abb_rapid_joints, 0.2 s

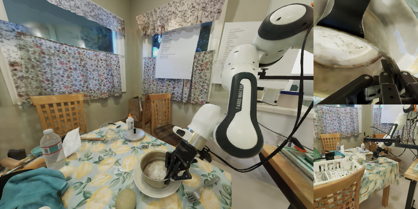R joints -34 56 35 -131 -9 198 -61, 567 137 49, 38 44 -81, -80 59 -5, 6. Camera 497 429 434, 38 -89 -26, -91 -41 4
MoveAbsJ [-34.1,56.0,35.5,-131.0,-8.8,198.0,-60.9], vmax, fine, tool0;
g_MoveTo 5.9;

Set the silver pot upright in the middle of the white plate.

MoveAbsJ [-33.2,56.1,35.1,-130.7,-8.4,198.6,-61.1], vmax, fine, tool0;
g_MoveTo 0.0;
